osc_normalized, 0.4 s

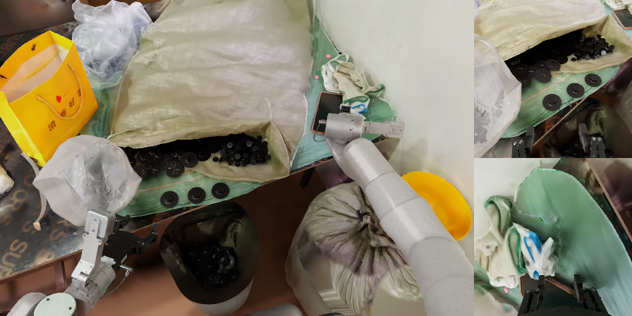R 606 -475 43, 50 -48 -72, -68 31 -67, 39. L 418 160 133, 70 -50 -50, -58 -82 0, 62. Camera 116 19 876, 48 -15 -87, -29 -96 0

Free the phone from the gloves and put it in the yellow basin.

[0.058, 0.088, -0.006, 0.000, 0.000, 0.000, -0.14, 0.000, 0.000, 0.000, 0.000, 0.000, 0.000, -0.78]
